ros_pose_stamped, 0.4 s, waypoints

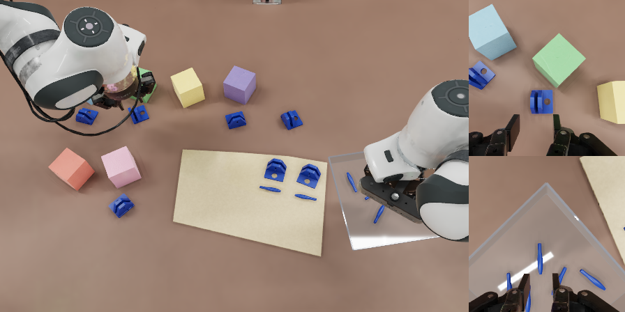R 339 -246 62, -1 0 -100, 52 85 0, 28. L 546 320 97, 28 13 -95, 43 -90 0, 41. Camera 2 13 876, 46 7 -88, 5 -100 -5
right_pose: {position: {x: 0.3388, y: -0.2461, z: 0.0619}, orientation: {x: -0.271, y: -0.962, z: 0.000, w: 0.004}}
right_gripper: {position: 0.0276}
left_pose: {position: {x: 0.5462, y: 0.3204, z: 0.0971}, orientation: {x: -0.963, y: -0.219, z: -0.152, w: 0.032}}
left_gripper: {position: 0.0406}

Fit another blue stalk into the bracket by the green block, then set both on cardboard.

right_pose: {position: {x: 0.3357, y: -0.2510, z: 0.0726}, orientation: {x: -0.267, y: -0.964, z: 0.001, w: 0.002}}
right_gripper: {position: 0.0281}
left_pose: {position: {x: 0.5427, y: 0.3239, z: 0.0930}, orientation: {x: -0.963, y: -0.220, z: -0.152, w: 0.034}}
left_gripper: {position: 0.0399}
